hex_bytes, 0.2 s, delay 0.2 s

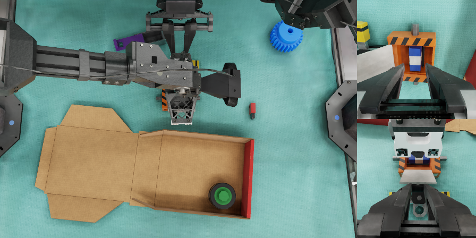R 19 708 311, 1 61 -79, -100 1 -1, 15. L 21 734 222, 1 99 14, 2 13 -99, 29. Camera 786, 2 98 22, 100 -2 0

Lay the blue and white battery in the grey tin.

7FB800800800800800FFF800806808800800800942
